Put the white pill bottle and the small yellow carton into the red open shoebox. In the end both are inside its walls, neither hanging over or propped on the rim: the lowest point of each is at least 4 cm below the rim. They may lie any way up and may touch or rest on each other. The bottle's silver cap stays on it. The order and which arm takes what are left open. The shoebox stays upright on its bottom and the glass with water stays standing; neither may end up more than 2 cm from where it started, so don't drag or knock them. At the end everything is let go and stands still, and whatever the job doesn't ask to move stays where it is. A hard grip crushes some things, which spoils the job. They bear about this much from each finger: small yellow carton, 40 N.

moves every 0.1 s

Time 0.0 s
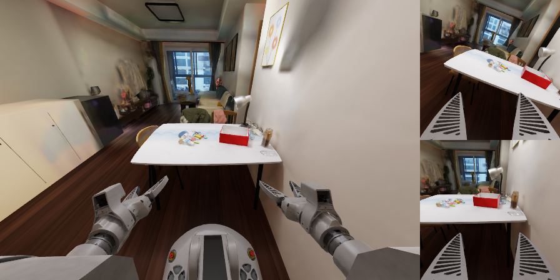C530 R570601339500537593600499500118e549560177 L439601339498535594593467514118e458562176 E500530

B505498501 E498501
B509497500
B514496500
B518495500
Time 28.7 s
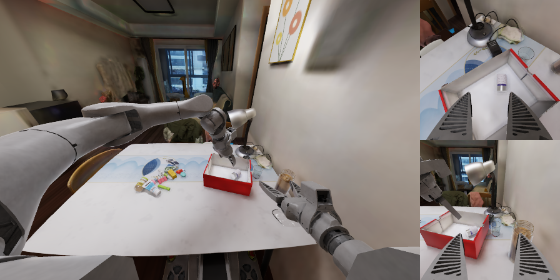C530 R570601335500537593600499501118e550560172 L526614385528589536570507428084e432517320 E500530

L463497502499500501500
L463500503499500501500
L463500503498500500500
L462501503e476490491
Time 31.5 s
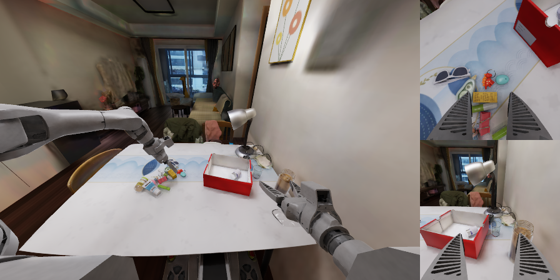C530 R570601335500537593600499501118e550560172 L440634389525594524570500428084e396513299 E500530

L490506501499499501500
L492505500
L494504500
L494504499
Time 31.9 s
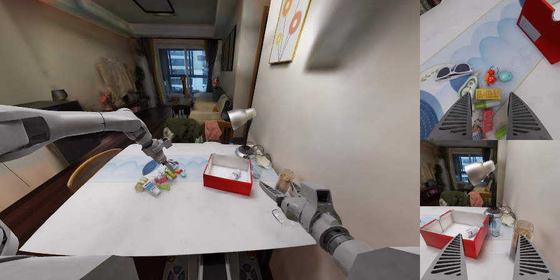C530 R570601335500537593600499501118e550560172 L437635389524594524570500429084e396513299 E500530

L494503500
L493504500
L494504501
L496502501
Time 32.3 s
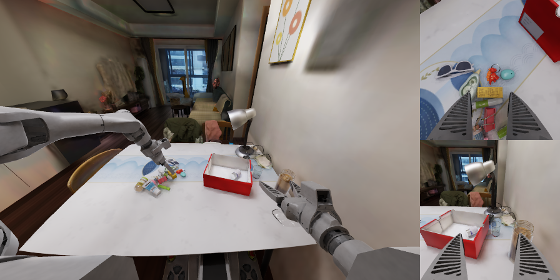C530 R570601335500537593600499501118e550560172 L435637389524594524570500429084e396514299 E500530

L498500500
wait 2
L500502500
L500504501
L501506502499501500500
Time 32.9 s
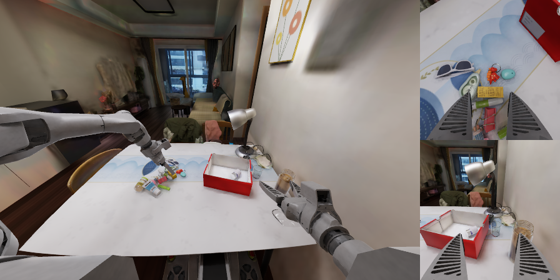C530 R570601335500537593600499501118e550560172 L435638389524594523570500429084e396514300 E500530

L501506502
L502506501
L502506501
L501506501
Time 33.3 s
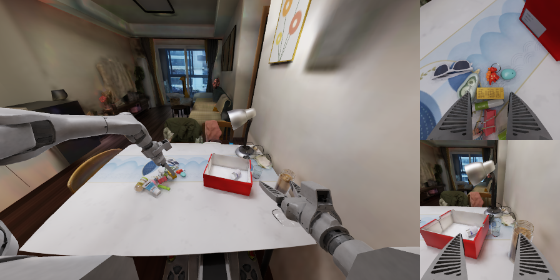C530 R570601335500537593600499501118e550560172 L436640389524594522570499428084e397515301 E500530

L501506502
L501506502
L501506502
L501506502
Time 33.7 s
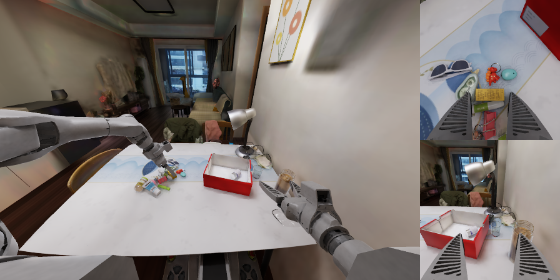C530 R570601335500537593600499501118e550560172 L436643390524594522570499428084e398517302 E500530

L501506502500501500500
L501506502
L501504501
L501501500
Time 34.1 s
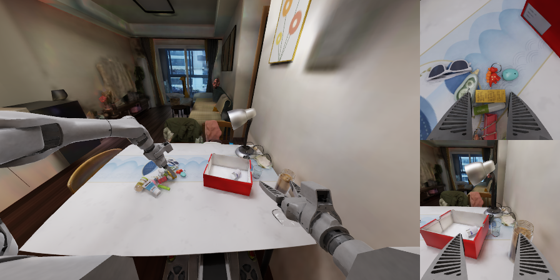C530 R570601335500537593600499501118e550560172 L437644390524594522569499428084e399518303 E500530

hold
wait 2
L500500500500500500495
L500500500500500500495
L500500500500500500492
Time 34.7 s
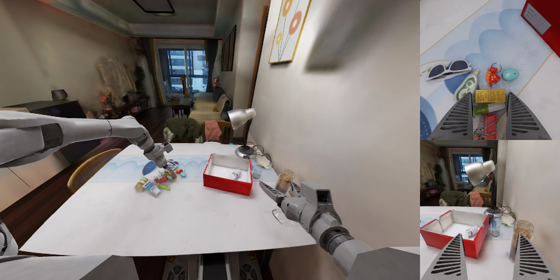C530 R570601335500537593600499501118e550560172 L437644390524594522569499428079e399518303 E500530

L500500500500500500492
L500500500500500500492
L500500500500500500492
L500500500500500500492
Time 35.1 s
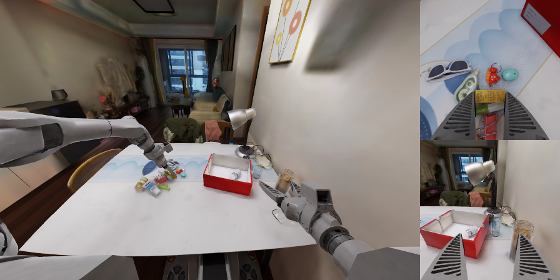C530 R570601335500537593600499501118e550560172 L437644390524594522569499428066e399518303 E500530

L500500500500500500492
L500500500500500500492
L500500500500500500492
L500500500500500500492
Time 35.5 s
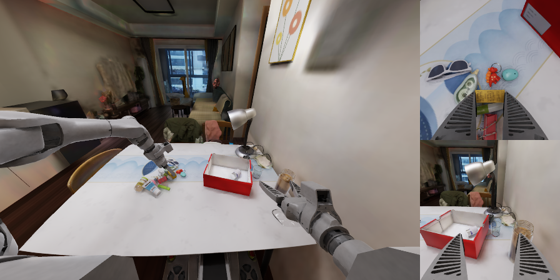C530 R570601335500537593600499501118e550560172 L437644390524594522569499428062e399518303 E500530

L500500500500500500495
L500500500500500500495
L500500500500500500506
hold
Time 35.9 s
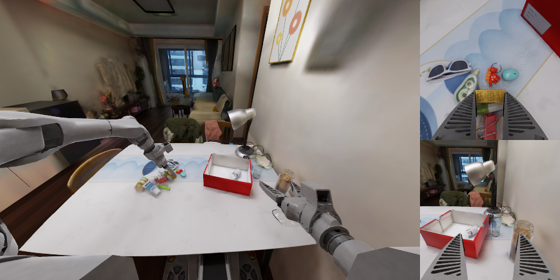C530 R570601335500537593600499501118e550560172 L437644390524594522569499428061e399518303 E500530

hold
hold
L499482500
L498465499501500500500
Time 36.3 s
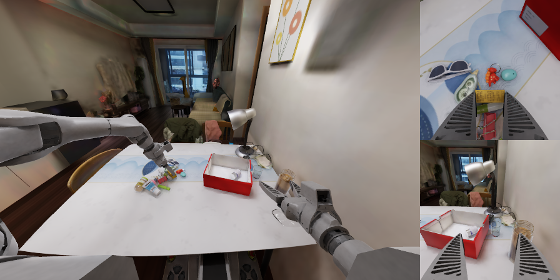C530 R570601335500537593600499501118e550560172 L437641390524594522569499428062e398516302 E500530

L497451498504499500500
L497445497505499500500
L505445496506499500500
L514446496506498500500e486487480
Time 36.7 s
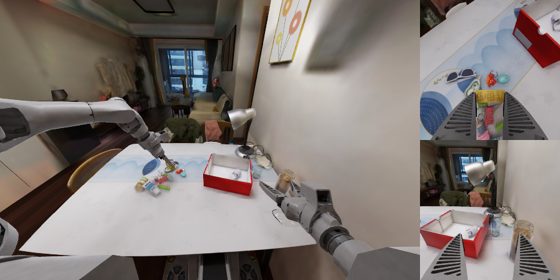C530 R570601335500537593600499501118e550560172 L439620389524593529570504428062e392508294 E500530

L524462495503498501500e496493493
L528482492
L530490491498500501500
L532492494
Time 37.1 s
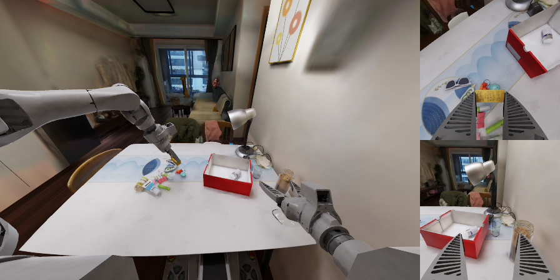C530 R570601335500537593600499501118e550560172 L450611387523593530571505430062e393506295 E500530

L535496496499499500500
L535499495
L533500495498500501500
L534499495e520491517
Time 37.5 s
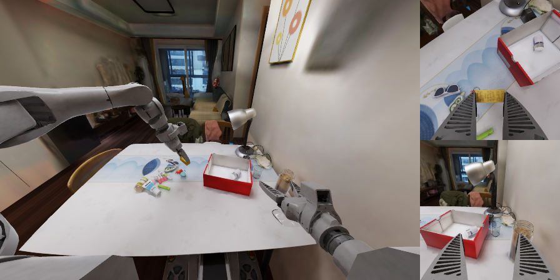C530 R570601335500537593600499501118e550560172 L464611385523593528572503430062e399506301 E500530

L535498497499499500500e521489515
L536492502
L537494501501499500500
L536497499
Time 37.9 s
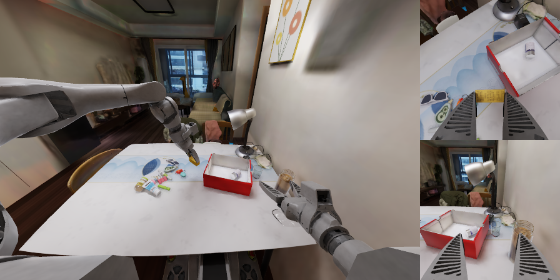C530 R570601335500537593600499501118e550560172 L479610384523593527573502432062e407503307 E500530

L535497499499499500500
L536497498e528488513
L536496498e528487511
L537492501501500500500
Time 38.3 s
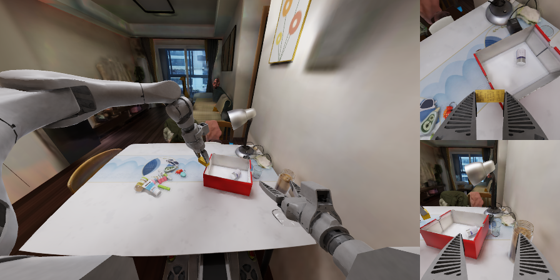C530 R570601335500537593600499501118e550560172 L493610382523594526574500432062e417500312 E500530

L537494500
L536497498500499500500
L535502498
L535507499499499501500
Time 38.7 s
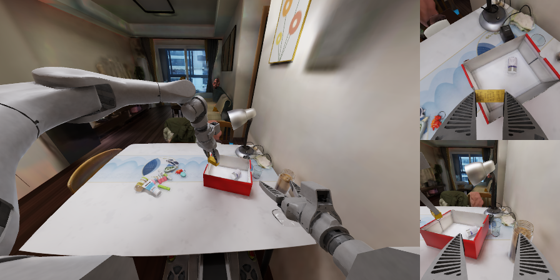C530 R570601335500537593600499501118e550560172 L507610382523594526575500433062e428500316 E500530

L534509498
L528518499
L522528499
L518531499
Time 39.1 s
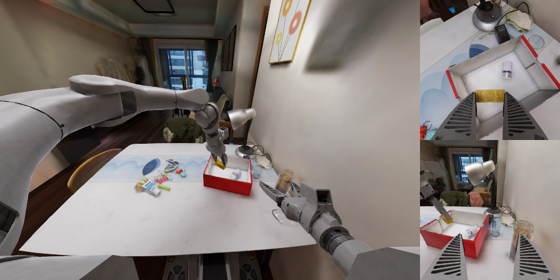C530 R570601335500537593600499501118e550560172 L517618383522594525575500434062e438504320 E500530

L513533500
L508535501
L505534500
L504522499e502517502
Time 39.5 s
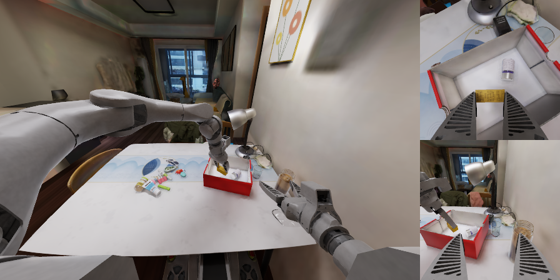C530 R570601335500537593600499501118e550560172 L520629384522594525575501434062e442511321 E500530

L502517499e501515502
L500518499
L501518499
L502514500
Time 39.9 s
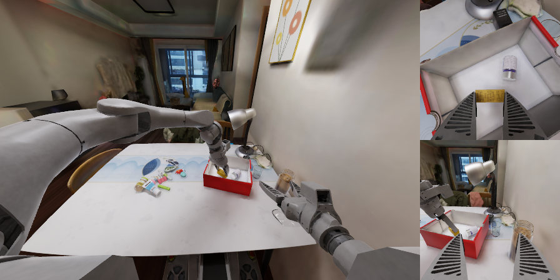C530 R570601335500537593600499501118e550560172 L521636384522594525575500434062e443516322 E500530

L502511500
L501509500
L501507500
L500506500
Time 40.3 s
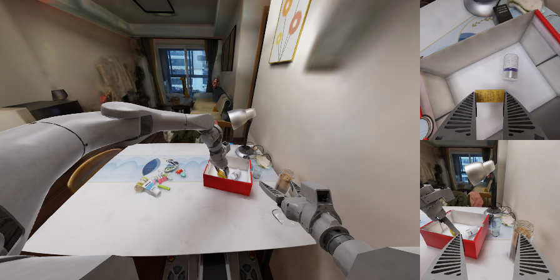C530 R570601335500537593600499501118e550560172 L521640384522594525575500434062e444518322 E500530

L500506500
L500506500
L501506500
L501504500
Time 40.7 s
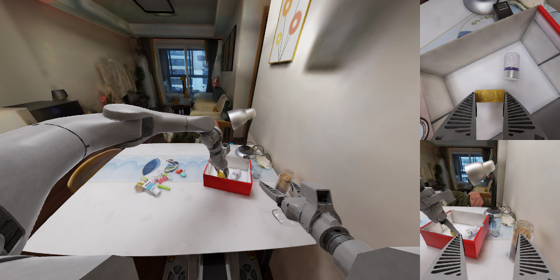C530 R570601335500537593600499501118e550560172 L521642384522594525575500434062e445519322 E500530

hold
hold
hold
L500500500500499500524
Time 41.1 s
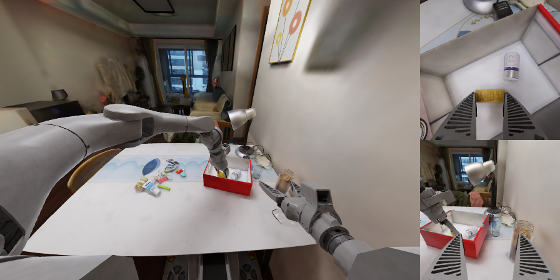C530 R570601335500537593600499501118e550560172 L521642384522594525575500434066e445519322 E500530

L500500500500499500524
L500500500500500500515
hold
hold
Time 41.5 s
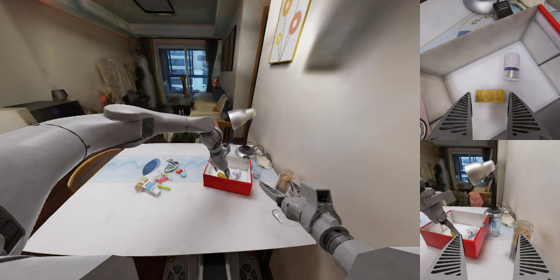C530 R570601335500537593600499501118e550560172 L521642384522594525575500434083e445519322 E500530

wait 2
L498485499
L497472498
L497459498
L496454497
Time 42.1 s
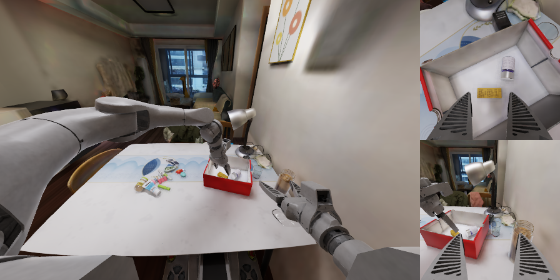C530 R570601335500537593600499501118e550560172 L521631383522594524575499434083e442514322 E500530

L495452498
L495452498e487480496
L495452498e489480495
L494456496
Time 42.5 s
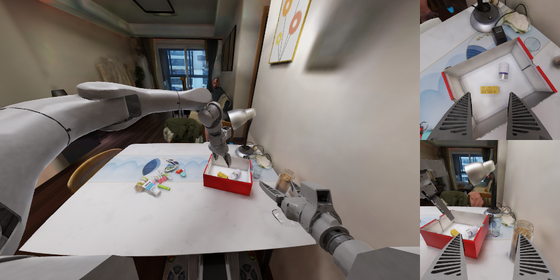C530 R570601335500537593600499501118e550560172 L519613381522594524575499434083e438506320 E500530

L496472499
L498488501
L499497499
L499498499
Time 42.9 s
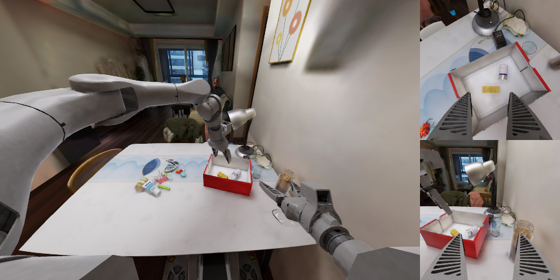C530 R570601335500537593600499501118e550560172 L519608381522594525575500434083e437502319 E500530

L499498499
hold
hold
hold
